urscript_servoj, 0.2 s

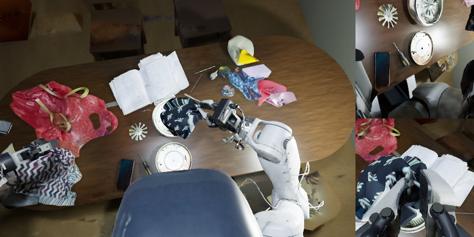R joints -75 -52 95 -136 -25 -19 57, 396 -115 413, 60 78 -20, 80 -59 9, 12. L joints 20 24 -20 -107 -55 -19 -59, 336 395 378, 47 -66 -58, -12 -70 70, 97. Camera 185 -14 1030, 28 -3 -96, -12 -99 0
servoj([-1.3153, -0.9041, 1.6633, -2.3810, -0.4430, -0.3324, 0.9933]) # right
rq_move(229) # right
servoj([0.3507, 0.4168, -0.3482, -1.8732, -0.9518, -0.3272, -1.0263]) # left
rq_move(49) # left

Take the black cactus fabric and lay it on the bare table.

servoj([-1.4330, -0.8793, 1.8324, -2.3849, -0.3770, -0.4171, 0.9929]) # right
rq_move(255) # right
servoj([0.3913, 0.4405, -0.2829, -1.8169, -0.9454, -0.4417, -1.0301]) # left
rq_move(47) # left
